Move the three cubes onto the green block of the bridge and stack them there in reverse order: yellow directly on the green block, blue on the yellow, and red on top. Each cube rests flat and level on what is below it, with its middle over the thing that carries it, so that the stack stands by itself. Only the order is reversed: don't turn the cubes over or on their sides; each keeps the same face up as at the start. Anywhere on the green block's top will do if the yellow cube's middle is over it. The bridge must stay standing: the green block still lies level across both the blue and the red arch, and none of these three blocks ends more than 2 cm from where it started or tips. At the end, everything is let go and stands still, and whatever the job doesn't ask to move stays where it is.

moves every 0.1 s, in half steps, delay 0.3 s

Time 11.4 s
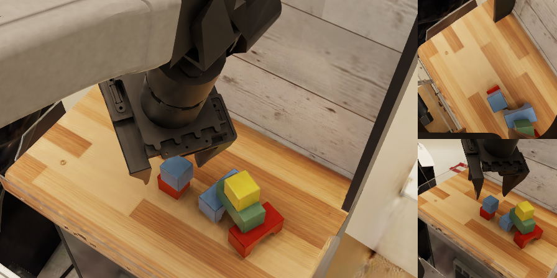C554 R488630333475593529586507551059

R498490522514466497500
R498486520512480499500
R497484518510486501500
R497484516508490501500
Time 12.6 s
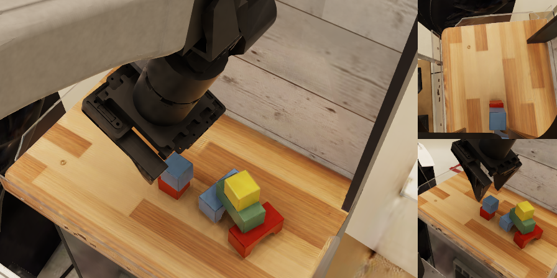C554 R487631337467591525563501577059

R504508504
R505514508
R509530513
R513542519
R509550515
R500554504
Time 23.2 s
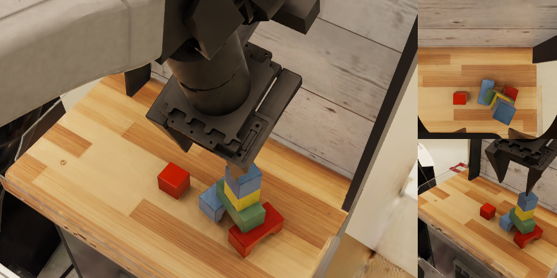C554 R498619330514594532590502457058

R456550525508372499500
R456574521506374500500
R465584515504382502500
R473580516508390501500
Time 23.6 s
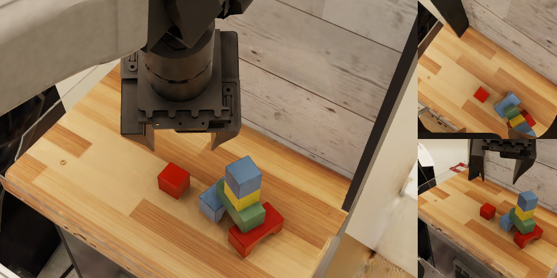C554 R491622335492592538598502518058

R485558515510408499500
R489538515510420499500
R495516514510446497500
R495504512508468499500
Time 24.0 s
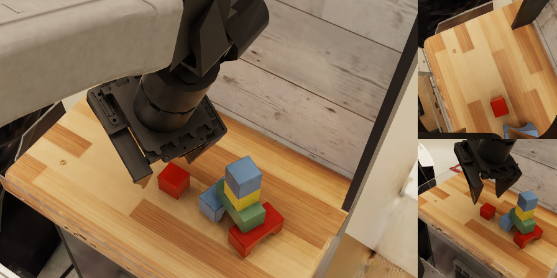C554 R486636335470592526575506566058

R495498508506484498500
R494496506502490500500
R494498502
R494498502
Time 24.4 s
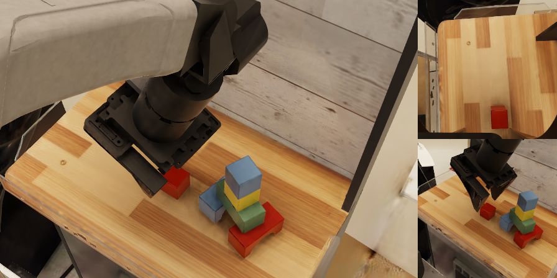C554 R486639337466591524560502580058

R496498502
R498498502
R500498502
R502498502
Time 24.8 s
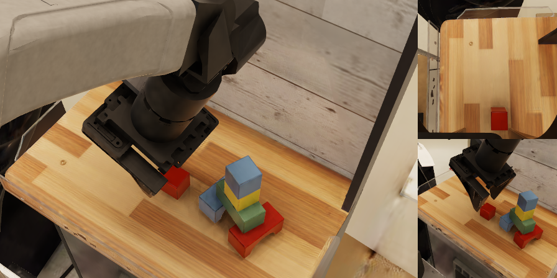C554 R486639337465591523558501582058

R502496504
R502496504
R502496504
R504496504
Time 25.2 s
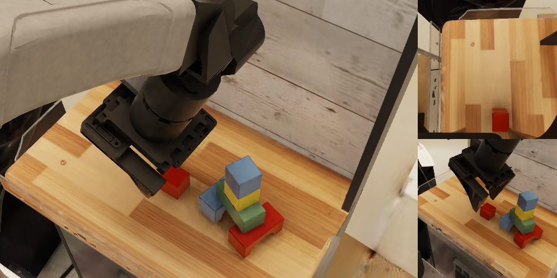C554 R485639337465591522557502582058

R504496504
R505504510
R509512515502498500500
R511528519500494500500
R514538525502492498500
R514542523502492498500
R511542517502492498500
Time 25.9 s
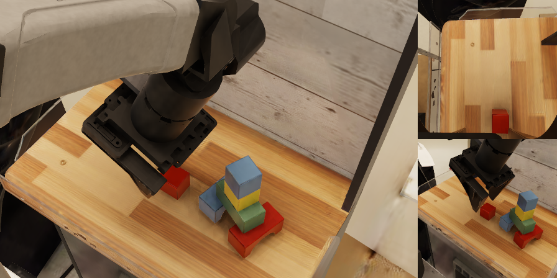C554 R486641338463591521557504582058

R505536508
R500530500
R494522494
R493518487
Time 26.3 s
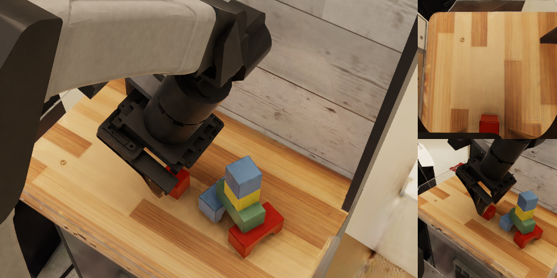C554 R488647342464591521554502584058

R493516487
R493516487
R493516487
R493516487
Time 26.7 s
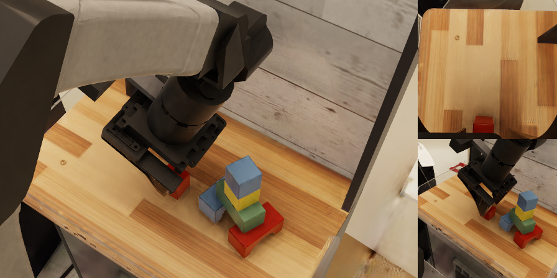C554 R489647343464591522553501585058

R493512489
R496506494
hold
hold
hold
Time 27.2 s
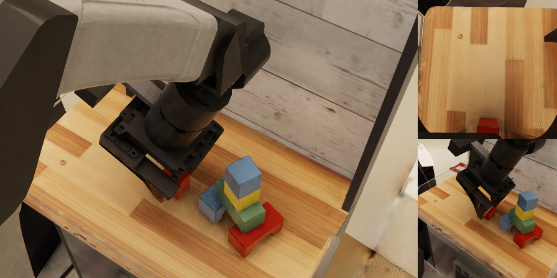C554 R487649341463591520553503585058

hold
R500500500500500500460
R502500500500500500460
R502500500500500500460
R502500500500500500475
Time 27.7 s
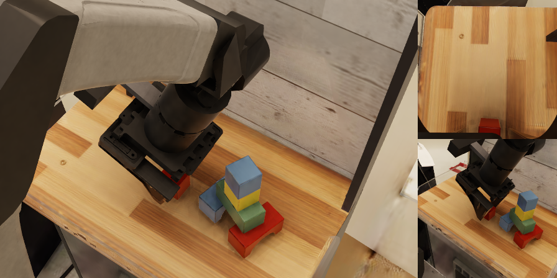C554 R487649341463591520553503585043

R502500500500500500476
R502500500500500500476
hold
R502490502504502498490
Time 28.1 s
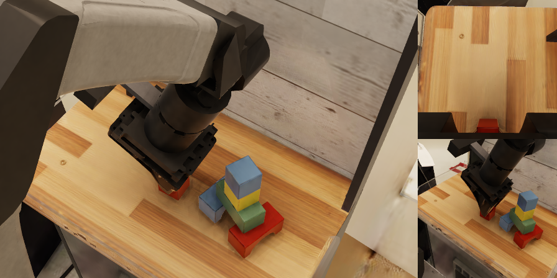C554 R487649341463591520553502585025

R504480504508502495490
R502454504508502495490
R502428504506500496490
R506390506506518496490
R514362521510536495490
R516354521511560493490
R511360517506580496490
R508382505500600500490
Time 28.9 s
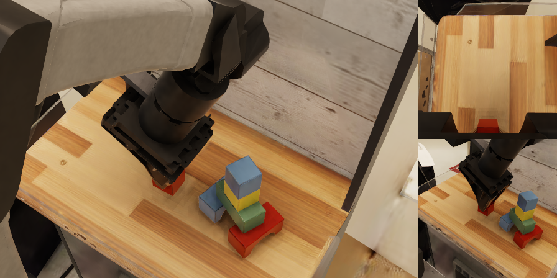C554 R487638340463591521556504582025

R506396496498614502490
R513416483496626502490
R522426480498634500490
R537442469500638498490
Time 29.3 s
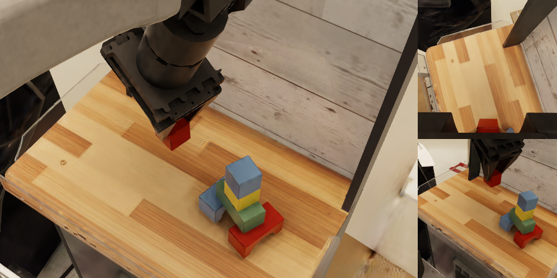C554 R488621342476591535585502553025

R547452460500642498490
R561464445502640496490
R574474430500638496490
R570482429500626496490
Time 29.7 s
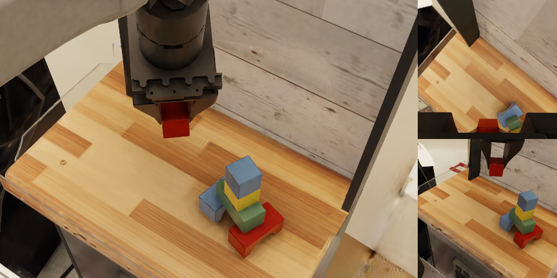C554 R491614339499592540600503495025

R559488434500616496490
R540490451500598496490
R529490460502584494490
R518490473502558494490
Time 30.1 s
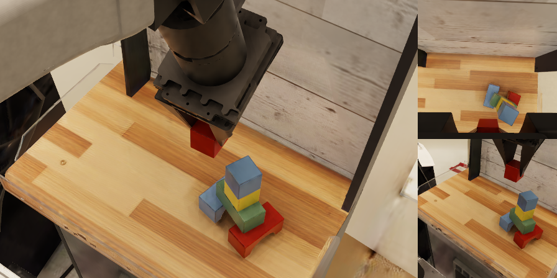C554 R502612330523593530578502437025

R512490479502538494490
R507488485502522494490
R505490484502516496490
R505488486502512496490
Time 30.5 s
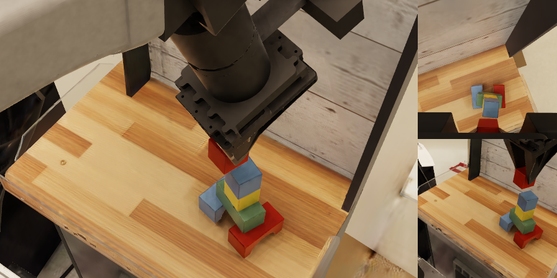C554 R505613327531592522556501417025

R503490486500510496490
R503490488500508496490
R501494492
R500496494
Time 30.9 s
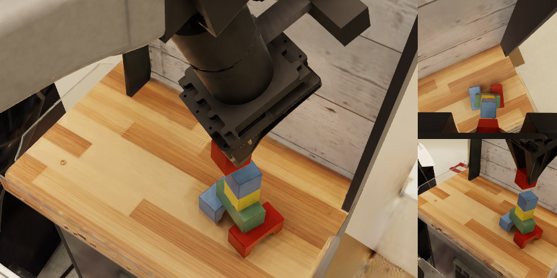C554 R505612327533592521552501415025

hold
hold
hold
hold
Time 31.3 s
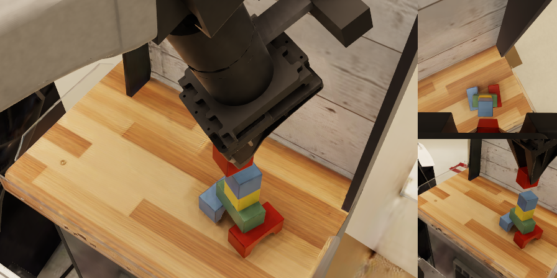C554 R505611326535592520550500413025

R504506506
R509514511
R515526515
R519540520500502500490
R515546517
R509550513496502506490
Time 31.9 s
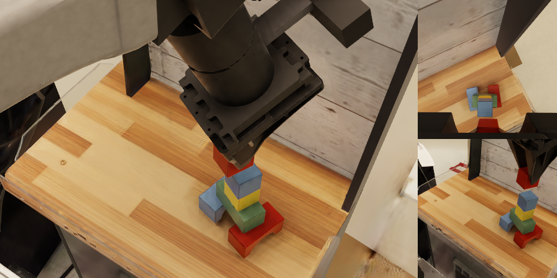C554 R506612326536591521550500413025

R505542508496500506490
R503534508
R504524506
R504520506
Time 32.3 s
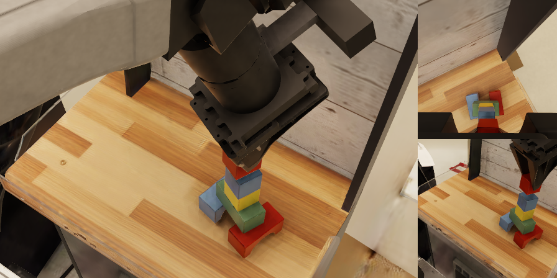C554 R508617328536591521549500413025

R504518506
R504516506
R504516506
R504516506
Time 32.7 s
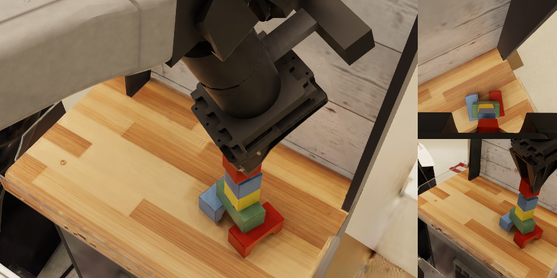C554 R508618328536591520549500413025

R502512504
R500508502
R500504502
hold
hold
